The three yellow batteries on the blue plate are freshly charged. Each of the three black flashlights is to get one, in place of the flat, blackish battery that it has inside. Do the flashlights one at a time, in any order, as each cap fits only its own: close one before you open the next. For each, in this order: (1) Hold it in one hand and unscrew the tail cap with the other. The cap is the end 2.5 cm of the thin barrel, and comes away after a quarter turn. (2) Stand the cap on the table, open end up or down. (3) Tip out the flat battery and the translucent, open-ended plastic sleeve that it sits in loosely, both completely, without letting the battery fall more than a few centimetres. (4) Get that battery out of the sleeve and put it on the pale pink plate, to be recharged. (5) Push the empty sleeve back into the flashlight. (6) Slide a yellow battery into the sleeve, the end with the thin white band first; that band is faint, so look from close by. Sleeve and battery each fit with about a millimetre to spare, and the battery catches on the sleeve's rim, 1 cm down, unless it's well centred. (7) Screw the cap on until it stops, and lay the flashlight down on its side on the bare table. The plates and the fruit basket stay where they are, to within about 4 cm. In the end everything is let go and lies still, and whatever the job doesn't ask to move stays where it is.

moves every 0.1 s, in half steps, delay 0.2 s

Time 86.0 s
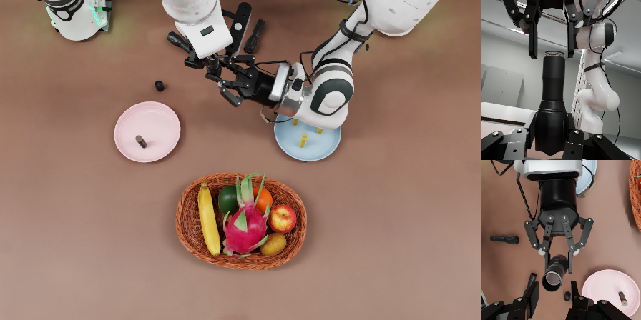C571 R478674372504598521471522407042e381605430 L478695376409465521528483594038e597622408

R512468496506516500494 L608492484498506496490
R518492500510522502494 L606488488498508496490
R520516504514530502500 L604484492498508496490
R522530504516534502500 L602484494498508496490
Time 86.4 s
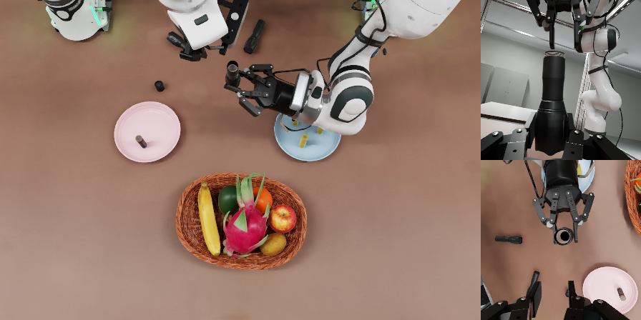C571 R478667372505597522468522408036e381605429 L490697370408465518526482595038e602621407

R522540502518536502500 L600486496498508496490
R524550500518538502500 L600488496498508496490
R526554500518538502500 L602488494498508496490
R526554500518538502500 L600488494498508496490
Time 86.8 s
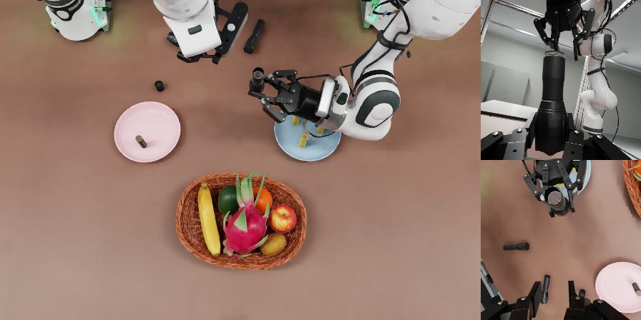C571 R479669373509596527455528415036e381605429 L505696365408466518525481595038e608619407

R524552502516538502500 L600488492498508496490
R524552502516540502500 L600488492498508496490
R522550502516538502500 L598488494498508496490
R522556504518544502500 L570488502498508496490
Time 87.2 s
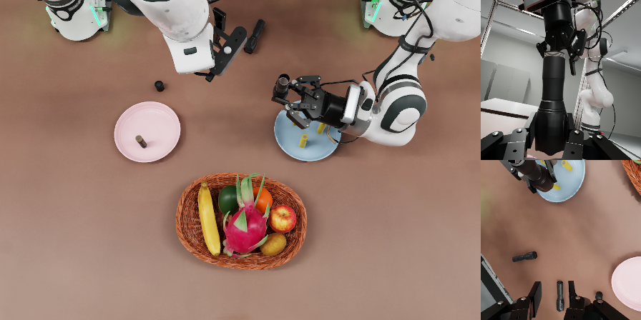C571 R481675373514594533441534427036e381606427 L519696361407467518525481595038e613618407

R522560504522548502500 L542488510498508498490
R524566502522552502500 L518488518498510498490
R524568502524554504500 L506488522498510498490
R528566500524554504500 L504490522498510498490
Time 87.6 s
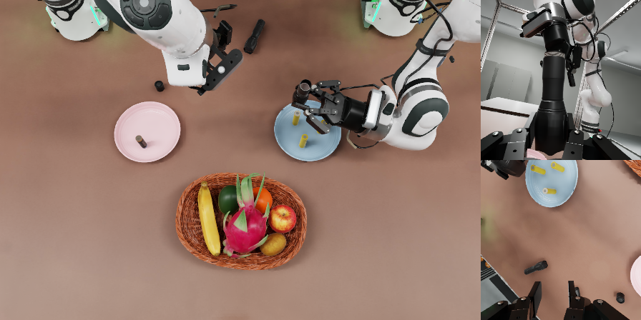C571 R484682373521591537428540444036e381606426 L529696358407468518525481595038e617618407

R532564500524554504500 L504490522498510498490
R538562498524554502500 L504490516498508498490
R540562498524554502500 L504494510
R544562496524554504500 L502498504
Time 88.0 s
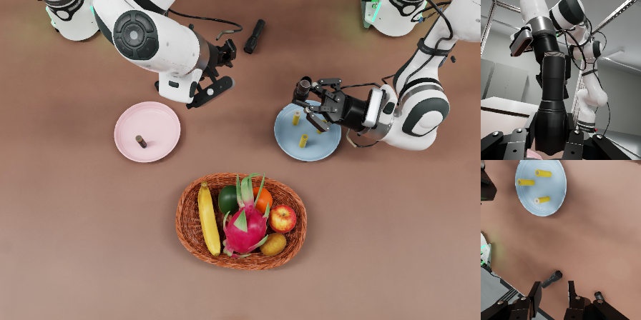C571 R486690373531586540416544469036e380606426 L529695360407468520527481594038e617617407

R544560494526552504500 L502500502
R548556492526552504500
R552554490526552502500
R556552488526552502500
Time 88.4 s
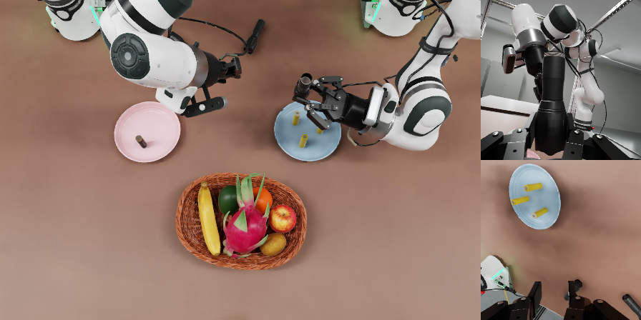C571 R491698372541582539411546498036e380607424 L529694361408469522529481594038e617616408

R560552488526552502500
R562550488526552502500
R562550488526552504500
R562550488526552504500
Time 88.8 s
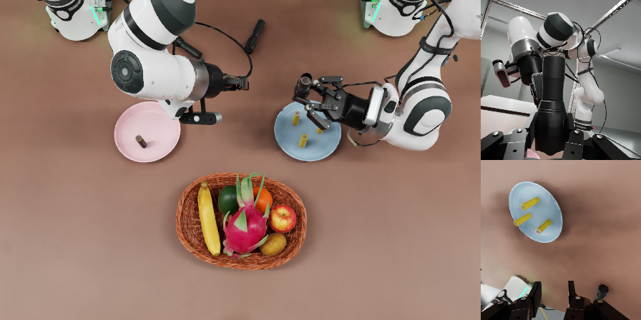C571 R497704369552578535415545526036e381609422 L529695361408469522529481594038e617616408

R562548488526550502500
R564548488526550502500
R564550488526550502500
R564550488526552502500
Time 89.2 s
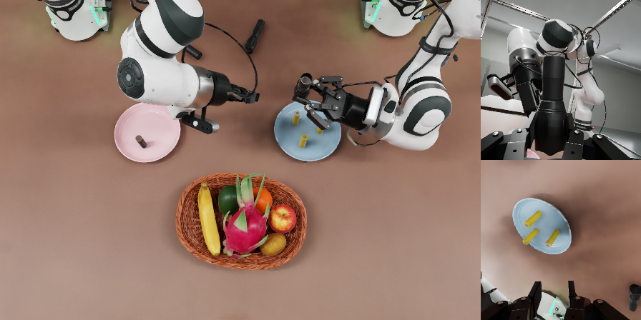C571 R503709365560575529425540553036e384611420 L529695361408469522529481594038e617616408

R564550490526552502500
R564550490526550502500
R564550490528550502500
R564550490528550500500
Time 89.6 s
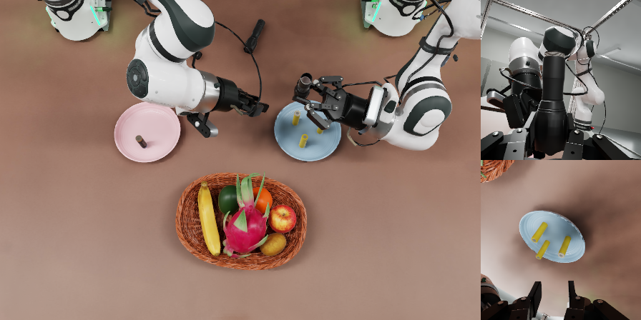C571 R510715362566572520442533574036e387614418 L529695361408469522529481594038e617616408

R566548486528550500500
R570548484526550498500
R574546482526552498500
R576546482526552498500
